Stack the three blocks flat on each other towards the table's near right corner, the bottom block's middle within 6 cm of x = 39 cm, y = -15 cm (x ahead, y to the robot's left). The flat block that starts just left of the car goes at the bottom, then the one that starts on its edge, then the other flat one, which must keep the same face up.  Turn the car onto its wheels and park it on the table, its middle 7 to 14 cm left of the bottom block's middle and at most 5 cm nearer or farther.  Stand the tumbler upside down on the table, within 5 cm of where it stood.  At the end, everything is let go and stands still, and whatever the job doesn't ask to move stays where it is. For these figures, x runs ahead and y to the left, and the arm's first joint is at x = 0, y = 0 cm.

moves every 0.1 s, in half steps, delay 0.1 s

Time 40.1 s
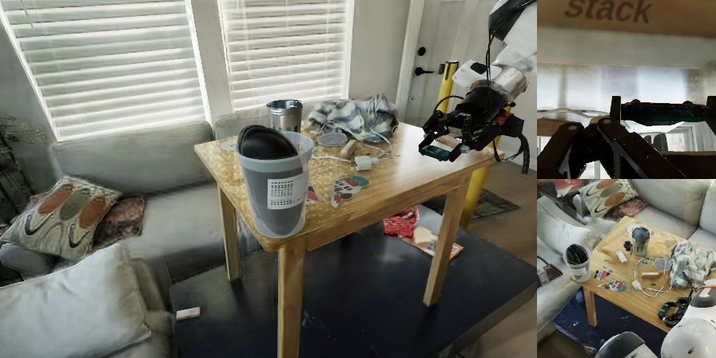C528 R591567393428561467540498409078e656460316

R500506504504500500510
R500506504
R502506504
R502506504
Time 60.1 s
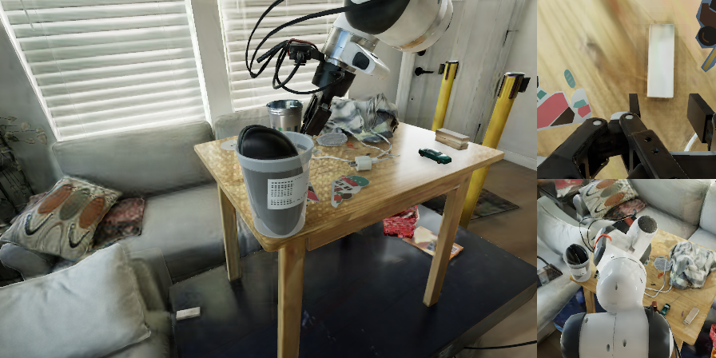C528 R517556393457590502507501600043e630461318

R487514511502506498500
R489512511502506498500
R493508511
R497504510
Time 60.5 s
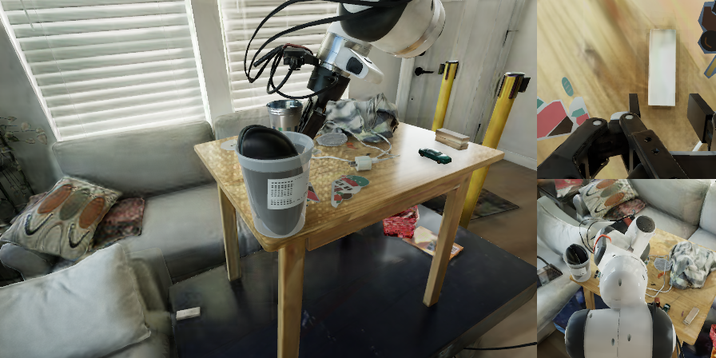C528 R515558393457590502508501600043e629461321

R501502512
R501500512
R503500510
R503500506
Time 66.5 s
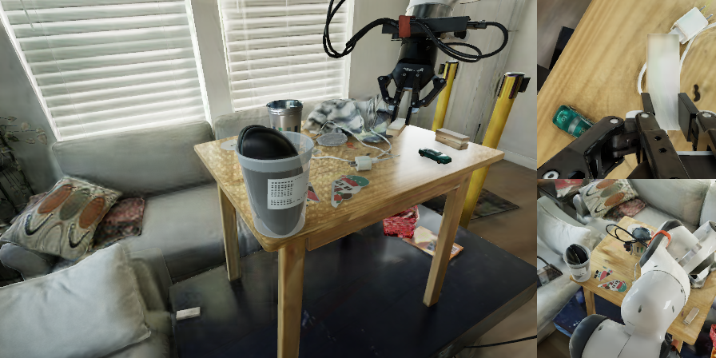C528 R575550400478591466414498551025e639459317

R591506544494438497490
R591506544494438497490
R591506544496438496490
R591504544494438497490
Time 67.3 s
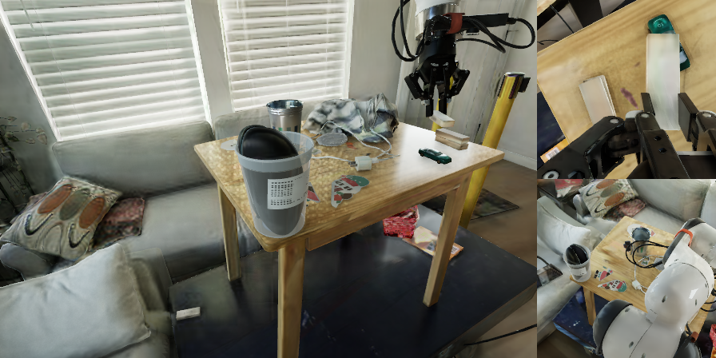C528 R600550412501592460400499497025e638461328

R547504521494468497490
R536512516494476497490
R530520513494480499490
R530524513494482499490
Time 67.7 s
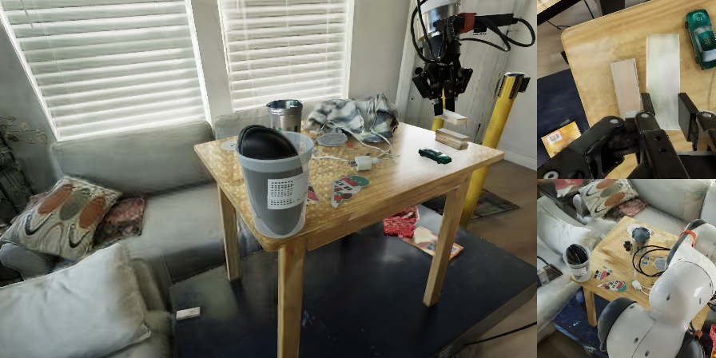C528 R605551414506592460401500485025e638461331

R528526513494484499490
R528526513496486498490
R526526513496488498490
R524526514498488498490
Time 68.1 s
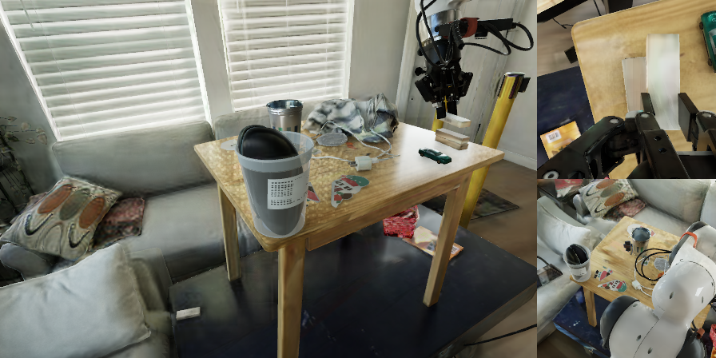C528 R607553414508591459402500480025e638462332

R522526514498488498490
R519522512500490498490
R517518510500492498490
R515516510500492498490
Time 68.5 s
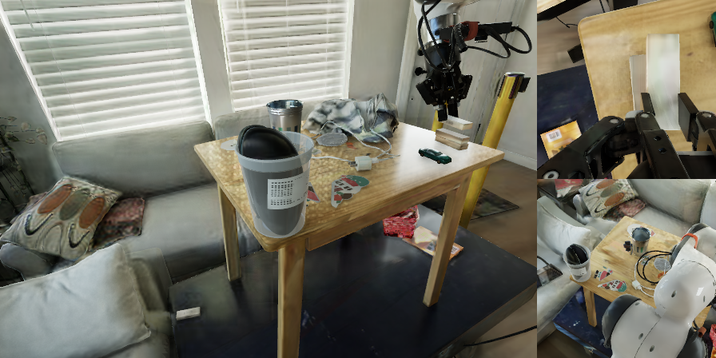C528 R608555415509591459403500478025e638462333

R513514509500494500490
R513514509500494500490
R513514509500494500490
R511514507
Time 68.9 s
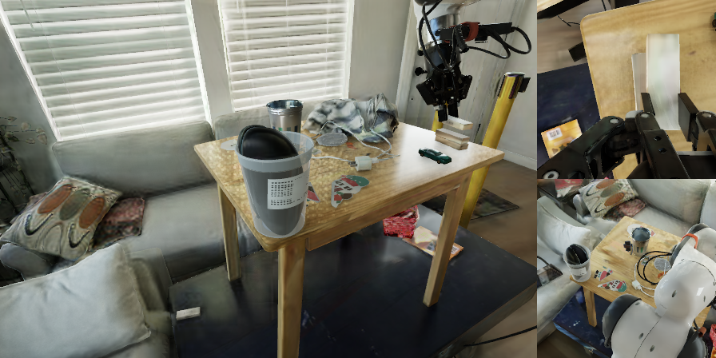C528 R609555415510591459403500477025e638462333

R506512503
R502506500
hold
hold
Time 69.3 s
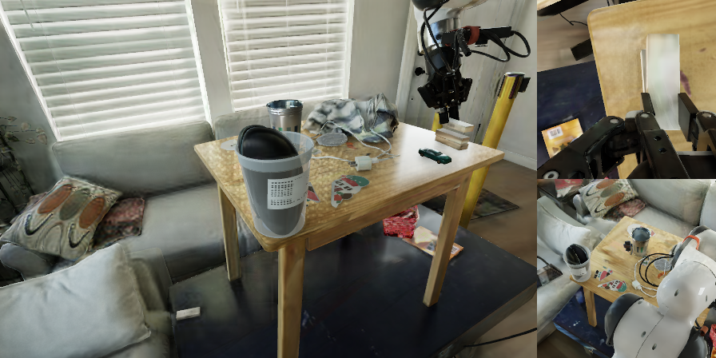C528 R610557416510591459403500475025e637462335

hold
hold
hold
hold
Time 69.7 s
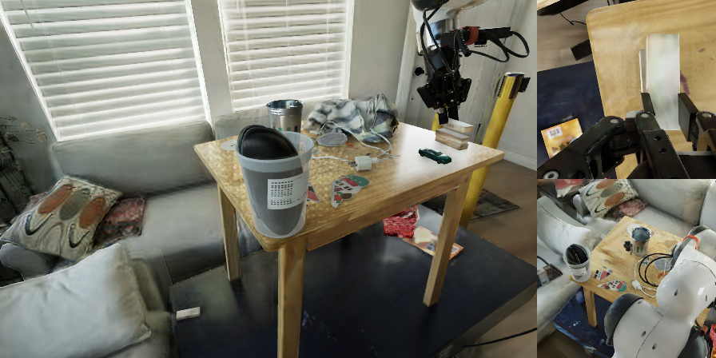C528 R610557416511591459403500475025e637462335

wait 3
R500506502500496500490
R498516504500492500490
R499522506500492500490
R497528506500492500490
R497526506498494500490
R497524506
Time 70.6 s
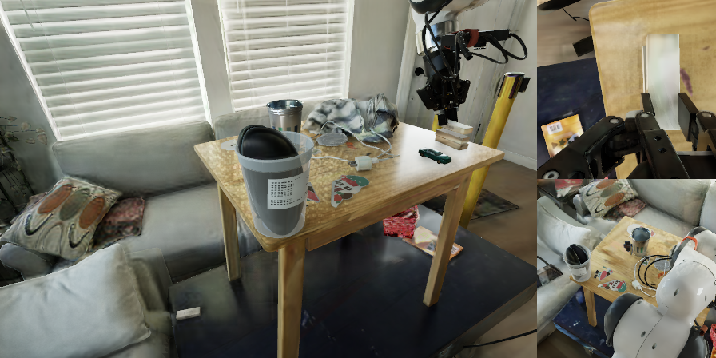C528 R610558417512591460404500472025e637462335

R499518506
R499514506
R499512506
R499510506
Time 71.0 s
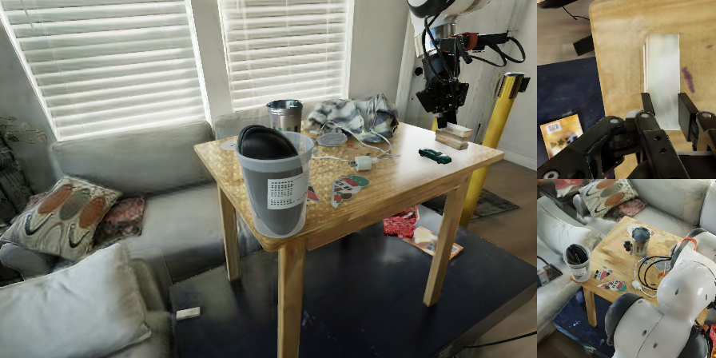C528 R610559417512591460404500471025e637463335

R499510506498498498529
R499510506498498498529
R496506504498500500528
R494502505500500500518
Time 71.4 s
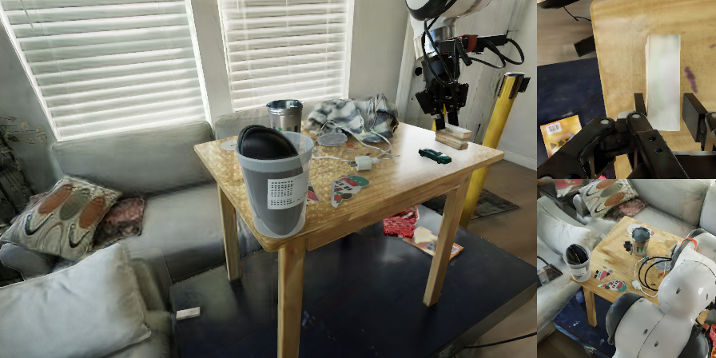C528 R610561417513591460404500470044e637463336

R494498505500500500509
R496494504
R496494502
R498496500
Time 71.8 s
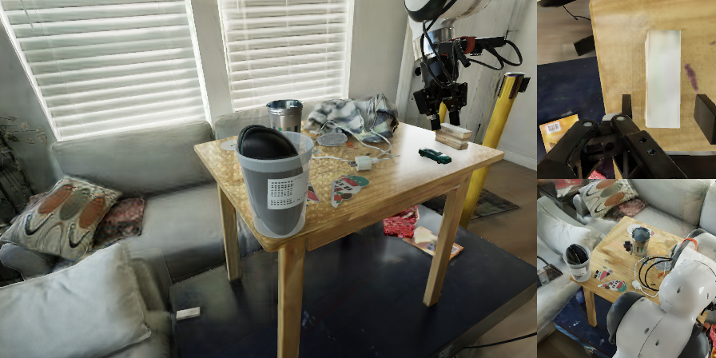C528 R610561418513591460405500470054e637463337

hold
hold
hold
hold
R491466509504502496529
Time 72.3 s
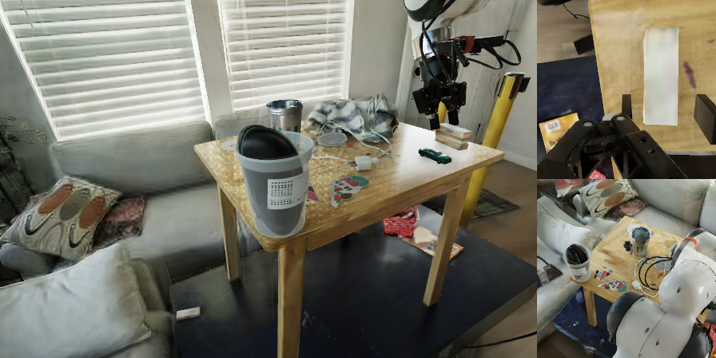C528 R610561418513591460405500470054e636463337

R482432522507502491529
R466422520518506480531
R453426513527510469522
R444444500534512462513
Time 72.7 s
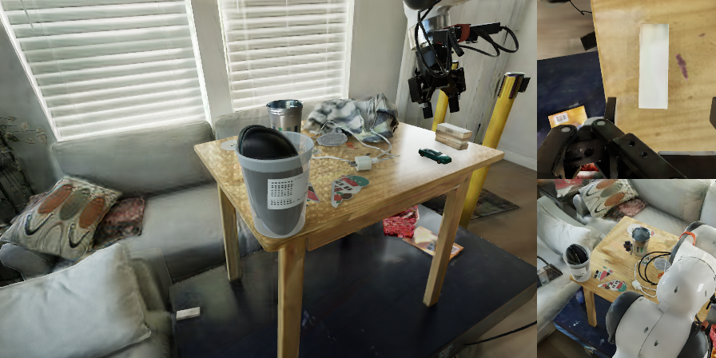C528 R606552422518592466405508472084e635463336

R440454486538512460500
R444460482542510461500
R448462482544510463500
R450466483549510467500
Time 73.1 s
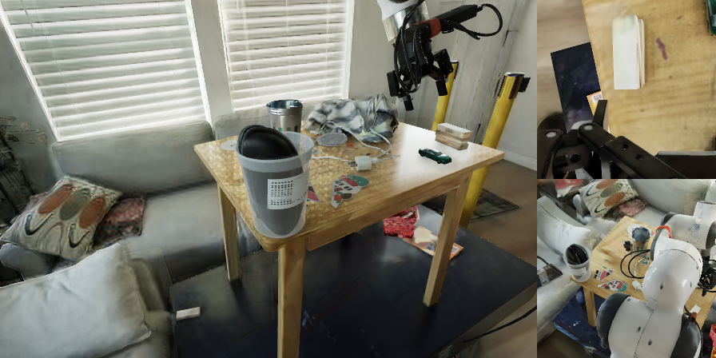C528 R596547421536592483408532479088e632463333

R450468483551508470500
R450474481554506474500
R450478481554504478500
R450482481556500482500
